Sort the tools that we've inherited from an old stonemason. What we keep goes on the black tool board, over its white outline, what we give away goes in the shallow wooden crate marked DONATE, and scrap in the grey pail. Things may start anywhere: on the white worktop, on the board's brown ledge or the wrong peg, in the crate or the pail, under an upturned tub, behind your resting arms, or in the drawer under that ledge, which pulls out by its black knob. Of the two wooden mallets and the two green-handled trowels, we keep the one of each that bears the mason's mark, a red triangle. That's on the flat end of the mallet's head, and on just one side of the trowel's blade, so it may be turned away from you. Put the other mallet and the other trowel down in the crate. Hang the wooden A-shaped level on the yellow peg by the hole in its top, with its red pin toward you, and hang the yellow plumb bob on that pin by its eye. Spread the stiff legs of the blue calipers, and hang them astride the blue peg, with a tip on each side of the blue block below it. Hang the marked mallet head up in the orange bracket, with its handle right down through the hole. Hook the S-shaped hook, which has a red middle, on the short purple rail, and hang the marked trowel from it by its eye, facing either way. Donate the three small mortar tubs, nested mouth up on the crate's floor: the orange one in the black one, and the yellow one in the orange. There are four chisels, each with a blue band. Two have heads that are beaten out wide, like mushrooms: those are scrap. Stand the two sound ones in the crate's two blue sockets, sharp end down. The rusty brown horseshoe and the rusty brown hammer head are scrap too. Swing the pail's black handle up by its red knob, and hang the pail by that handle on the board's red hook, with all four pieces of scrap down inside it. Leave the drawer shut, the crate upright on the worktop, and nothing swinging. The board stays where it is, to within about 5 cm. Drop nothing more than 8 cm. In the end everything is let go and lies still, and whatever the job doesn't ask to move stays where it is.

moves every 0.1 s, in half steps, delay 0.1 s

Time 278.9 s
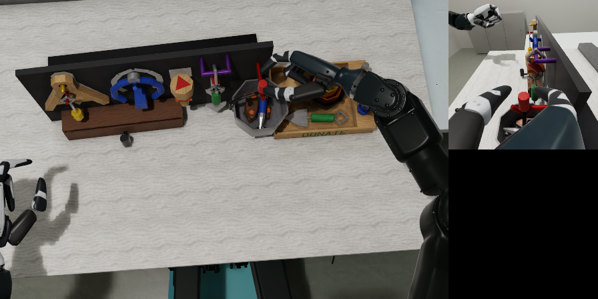C573 R516746360404524488488502599030e595732289 L416747316566535566459443571029e377742211

R592484444530522508500
R624518434536534502500
R643540427536540496500
R645546427536542494500
R641540429537544490500
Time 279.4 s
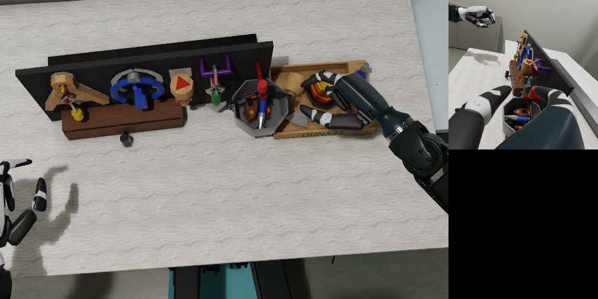C573 R539741346404518520514466593030e620734270 L416747316566535566459443571029e377742211

R639540429535546486500
R637536432535546480500e570502380
R634534436535546478500e555498389
R620532445529542478500
R603534454521536477500
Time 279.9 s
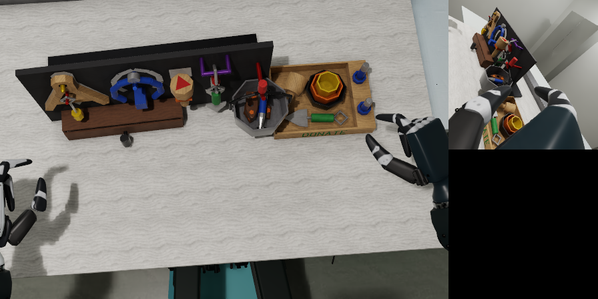C573 R568741332421512560537432563030e635733247 L416747316566535566459443571029e377742211

R578522467517528481500
R562518474513522485500
R535516484505512490500
R516516493498504494500
R506512498
